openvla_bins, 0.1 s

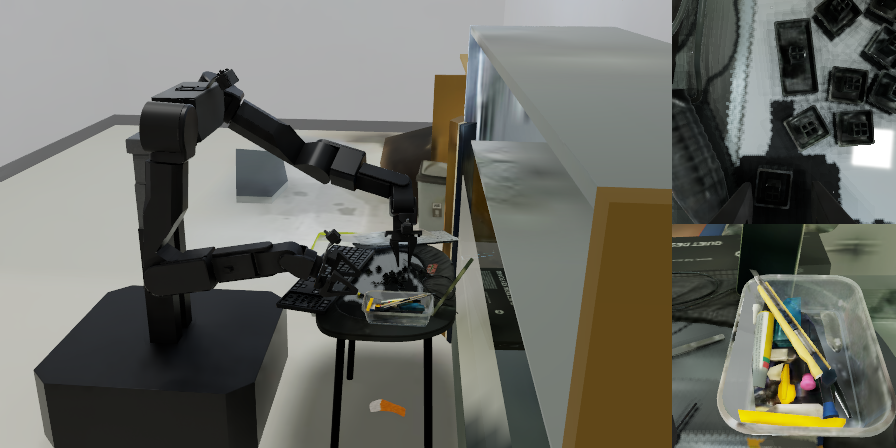R 45 140 1697, 93 36 3, -10 35 -93, 99. L 192 111 1971, 1 99 -10, -100 1 -1, 26. Camera 802, 0 -94 -34

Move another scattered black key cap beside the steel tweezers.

128 128 128 128 128 128 252 128 130 129 128 128 128 70
